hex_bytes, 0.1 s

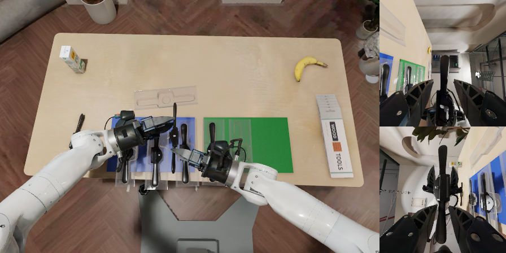R -50 683 127, -93 -3 36, -1 100 4, 24. L -67 679 219, 94 -1 33, 0 -100 -1, 42. Camera 854, -1 96 29, 100 1 0

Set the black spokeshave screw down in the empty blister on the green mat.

80E7FC7CC800800800FFF8067E77A58367DD83F796
